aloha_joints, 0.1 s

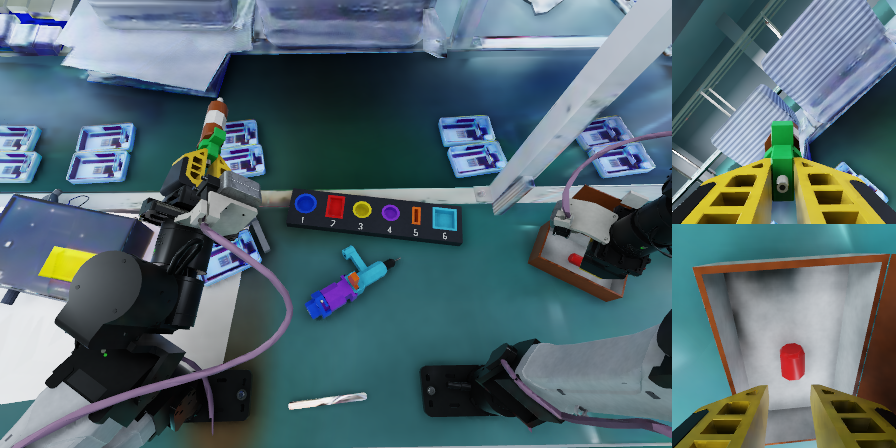R joints -44 92 56 -50 2 -101, 198 -430 55, 4 -8 -100, 84 -54 8, 25. L joints -31 29 10 25 -23 47, 261 150 250, 99 -13 9, -3 -71 -71, 12. Camera 22 2 590, 41 -1 -91, -2 -100 0
[-0.540, 0.502, 0.169, 0.433, -0.401, 0.827, 0.12, -0.766, 1.600, 0.975, -0.864, 0.034, -1.763, 0.27]

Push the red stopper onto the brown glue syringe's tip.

[-0.540, 0.502, 0.169, 0.433, -0.401, 0.827, 0.00, -0.772, 1.611, 0.999, -0.869, 0.003, -1.783, 0.27]
